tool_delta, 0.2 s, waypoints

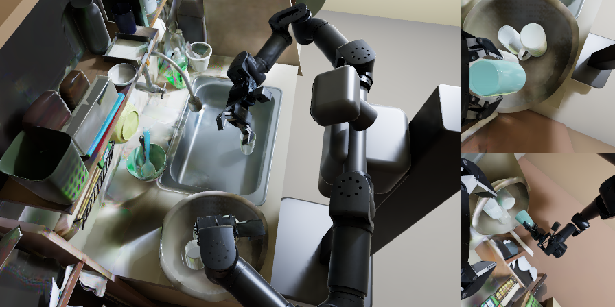R 8 928 614, -19 12 -98, -71 -70 5, 107. L -40 1015 271, -2 100 -6, 16 -6 -99, 68. Camera 1336, 0 85 52, 100 0 0

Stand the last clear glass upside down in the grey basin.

R464435516525483502500 L500500500500500500485
